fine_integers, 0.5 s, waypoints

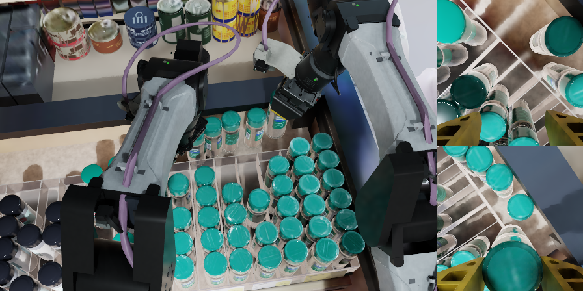R 527 -137 220, 21 32 -92, 83 -55 0, 41. L 478 83 170, 17 20 -96, 73 -68 -1, 51. Camera 106 43 801, 50 -7 -86, -14 -99 0
52690,-13734,21989,-25648,-13756,-5145,4126,47845,8345,16999,-27572,-12011,-3639,5092

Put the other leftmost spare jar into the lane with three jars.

47467,-10873,27037,-22128,-17949,-5327,2844,50865,8955,18856,-30238,-5214,-4729,5030
